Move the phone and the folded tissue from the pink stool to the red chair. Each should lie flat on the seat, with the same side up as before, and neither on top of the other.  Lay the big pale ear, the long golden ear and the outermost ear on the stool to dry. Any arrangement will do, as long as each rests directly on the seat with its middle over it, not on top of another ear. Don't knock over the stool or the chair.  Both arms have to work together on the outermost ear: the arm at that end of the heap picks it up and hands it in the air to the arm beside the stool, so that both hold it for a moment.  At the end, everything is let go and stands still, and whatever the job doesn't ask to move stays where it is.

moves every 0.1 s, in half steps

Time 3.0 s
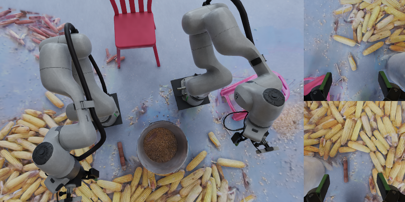C578 R422720196512588455402503479091e402675344 L611719241513588454403502476091e558676382

L526504515504498502480
L552506531507496503480
L572508543510496503483
L585508554513496502493
L588506557514496502500
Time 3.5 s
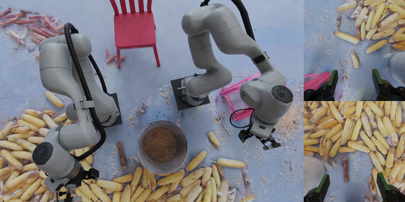C578 R422720196512588455402503479091e402675344 L619721247512589457404500474071e557675381

L586504557514496502500
L585504558516496503500
L587504559516496503500
L583504559518498504500
L583506562518498504500
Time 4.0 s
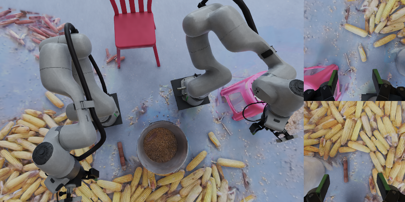C578 R422720196512588455402503479091e402675344 L633723256511592462404499470071e557673379

L584506565518498504500
L583506564518496504500
L581506567518496504500
L579508571518496504500
L577508570518498504500
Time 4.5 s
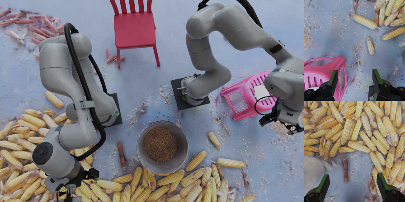C578 R422720196512588455402503479091e402675344 L648726268509595470406499467071e558668374

L576508574518498504500
L577508576518498504500
L573508575518498504500
L574508577518498504500
L573510579518498504500
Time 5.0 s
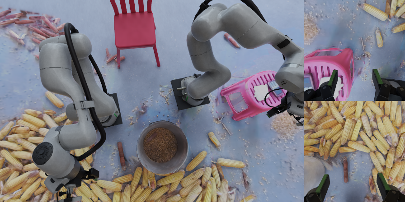C578 R422720196512588455402503479091e402675344 L659728279508597476407499464071e560665370

L569510579517498506500
L567510583517498506500
L566510585517498506500
L564508584517498506500
L563508586517498506500
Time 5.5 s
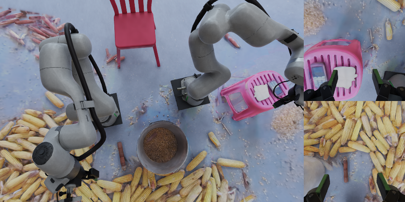C578 R422720196512588455402503479091e402675344 L672732294506598483408498461071e564661365

L562510587517498506500
L561510587517498506500
L557510589517498506500
L554510590519498507500
L552508587517498506500
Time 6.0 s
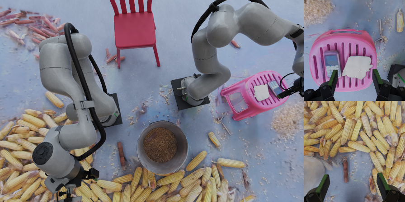C578 R422720196512588455402503479091e402675344 L681735306504599489409499458071e568658361

L539504567515500505500
L534502558513500504500
L529500551513500504500
L525500550512500503500
L522500546511502505500
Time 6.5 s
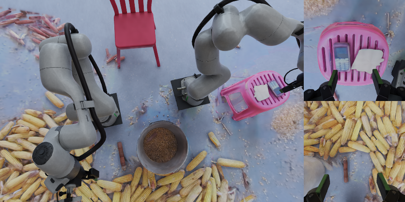C578 R422720196512588455402503479091e402675344 L687737316502600495411500455071e572655357

L519498540509502504500
L516496536509502504500
L514496531507502503500
L512494530507502503500
L513494528507504503500
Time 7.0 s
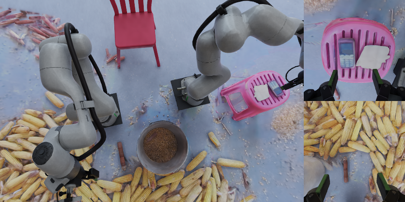C578 R422720196512588455402503479091e402675344 L690738321501600497411500454071e574654355

L511494528507504503500
L508494521507504503500
L506492516505504503500
L503492512505504503500
L502492510505504503500
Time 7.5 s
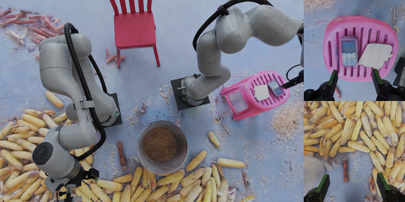C578 R422720196512588455402503479091e402675344 L691739322501600498411500454071e575654354

L502492510504504502500
L502490510
L500492509
L500494504
hold
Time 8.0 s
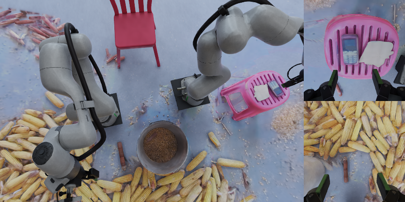C578 R422720196512588455402503479091e402675344 L691737324500600499411500455071e576654354

hold
hold
hold
hold
L508530497
L516558494
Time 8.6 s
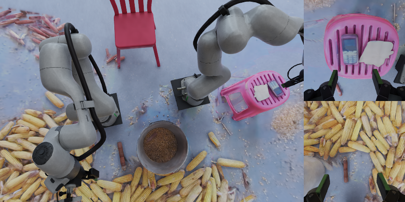C578 R422720196512588455402503479091e402675344 L691738324500600500410500456071e577654353

L522580491
L524598487
L522604486
L518600484
L514574485
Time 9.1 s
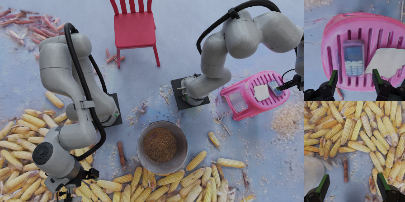C578 R422720196512588455402503479091e402675344 L695754324499600502410500457071e583652348

L510564485
L507554486
L504552487494498499500
L502548487494498499500
L501544489494498499500
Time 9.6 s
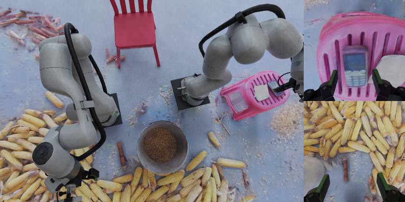C578 R422720196512588455402503479091e402675344 L696762323499600503410500457071e588651342

L501538489493496497500
L501534489493496497500
L502532487493496497500
L500532487492498498500
L500530487492498498500
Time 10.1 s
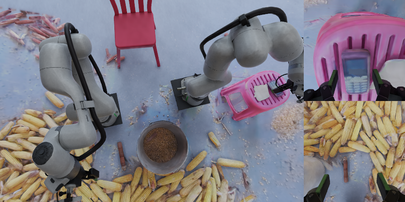C578 R422720196512588455402503479091e402675344 L696766323499600503410500457071e589651340

L499524488492496498500
L501520489493496497500
L501514489493496497500
L499512488493496497500
L496512489492496498500
